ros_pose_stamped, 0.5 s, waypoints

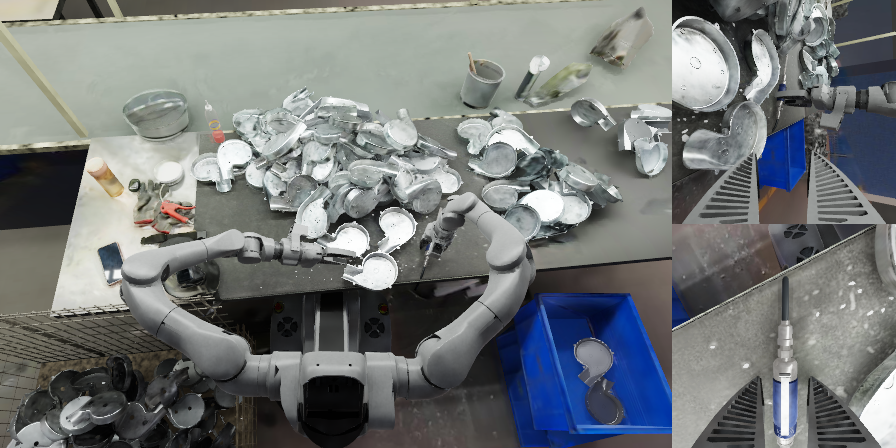R 530 -371 22, 8 -1 -100, 33 94 2, 53. L 417 -44 177, 10 -90 -42, -1 -43 90, 59. Camera -107 13 1402, 47 -1 -88, 2 -100 2
right_pose: {position: {x: 0.5304, y: -0.3707, z: 0.0216}, orientation: {x: 0.168, y: 0.985, z: 0.004, w: 0.041}}
right_gripper: {position: 0.0532}
left_pose: {position: {x: 0.4169, y: -0.0437, z: 0.1770}, orientation: {x: 0.843, y: 0.024, z: 0.045, w: 0.535}}
left_gripper: {position: 0.0595}

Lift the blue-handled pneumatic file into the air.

right_pose: {position: {x: 0.5307, y: -0.3703, z: 0.0212}, orientation: {x: 0.167, y: 0.985, z: 0.000, w: 0.042}}
right_gripper: {position: 0.0111}
left_pose: {position: {x: 0.4168, y: -0.0439, z: 0.1770}, orientation: {x: 0.843, y: 0.024, z: 0.045, w: 0.536}}
left_gripper: {position: 0.0600}
